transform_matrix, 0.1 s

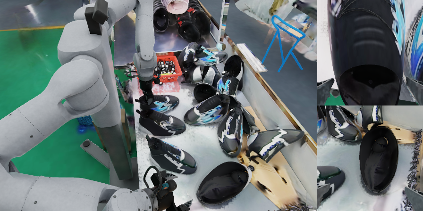R 253 -407 204, 77 29 -58, 35 -94 0, 82. L 188 130 96, -3 -1 -100, 19 -98 0, 83. Camera 141 -603 850, 11 66 -74, 99 -16 0
right matrix: 0.539 0.352 0.765 0.253 0.203 -0.936 0.287 -0.407 0.817 0.000 -0.576 0.204; gripper: 0.082
left matrix: 0.982 0.186 -0.033 0.188 0.186 -0.983 -0.008 0.130 -0.034 0.002 -0.999 0.096; gripper: 0.083

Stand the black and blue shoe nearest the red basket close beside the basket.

left matrix: 0.982 0.187 -0.034 0.187 0.186 -0.982 -0.006 0.131 -0.034 0.000 -0.999 0.096; gripper: 0.043
